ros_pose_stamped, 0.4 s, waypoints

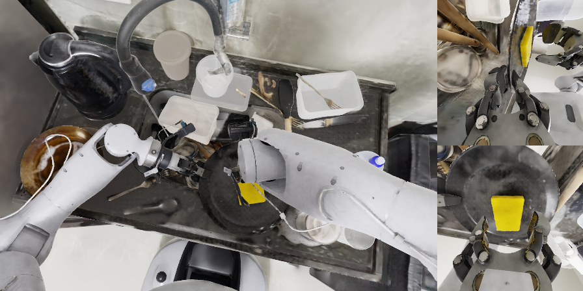R 369 -45 168, 5 2 -100, 35 -94 -1, 88. L 352 80 124, -9 -90 -43, -4 -43 90, 8. Camera 245 19 859, 26 5 -96, 20 -98 0
right_pose: {position: {x: 0.3689, y: -0.0446, z: 0.1681}, orientation: {x: -0.984, y: -0.179, z: -0.025, w: 0.007}}
right_gripper: {position: 0.0878}
left_pose: {position: {x: 0.3522, y: 0.0802, z: 0.1241}, orientation: {x: 0.844, y: -0.041, z: -0.027, w: 0.534}}
left_gripper: {position: 0.0080}

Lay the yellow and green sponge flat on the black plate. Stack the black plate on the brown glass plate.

right_pose: {position: {x: 0.3984, y: -0.0486, z: 0.2181}, orientation: {x: -0.978, y: -0.196, z: -0.070, w: 0.014}}
right_gripper: {position: 0.0882}
left_gripper: {position: 0.0001}
